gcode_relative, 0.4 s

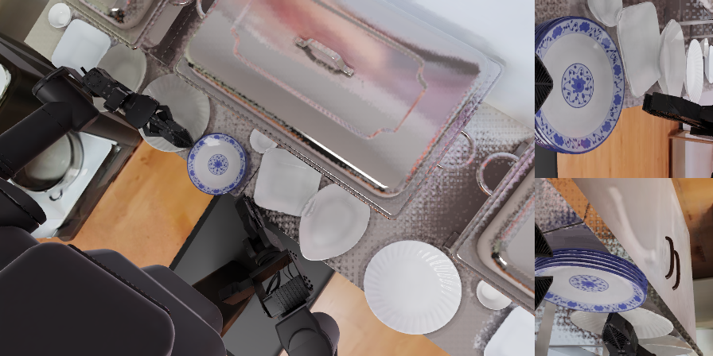R 177 53 73, 31 80 -51, 14 49 86, 17. L 209 247 50, -4 -90 -43, -100 4 0, 0. Camera 299 -114 862, -6 18 -98, 57 -80 -18

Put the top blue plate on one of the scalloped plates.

T1 G91 G1 X0.0 Y0.0 Z0.0 A0.0 B0.0 C0.0 S16.8
T2 G91 G1 X-0.4 Y-11.7 Z-3.5
